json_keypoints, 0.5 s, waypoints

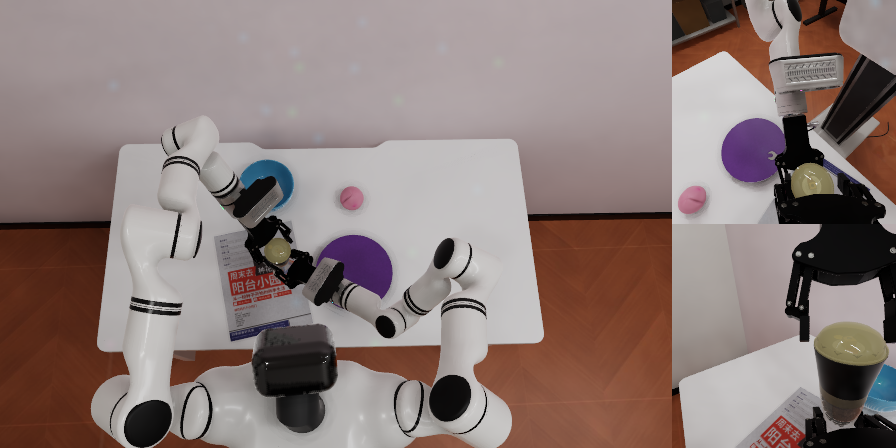R 324 68 175, 49 73 -47, 83 -56 0, 35. L 323 71 285, -35 -38 -86, -74 68 0, 62. Camera 10 -42 1392, 32 -1 -95, -2 -100 1
{"right": {"points": [264.8, -19.8, 231.2, 300.7, 83.8, 175.2, 346.8, 52.9, 175.1]}, "left": {"points": [365.5, 116.8, 387.8, 292.9, 99.1, 285.3, 353.2, 43.6, 285.0]}}

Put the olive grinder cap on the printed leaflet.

{"right": {"points": [264.5, -19.9, 231.2, 315.2, 73.9, 175.3, 331.8, 62.8, 175.2]}, "left": {"points": [366.8, 115.7, 385.7, 311.7, 82.0, 283.1, 337.3, 58.3, 283.0]}}
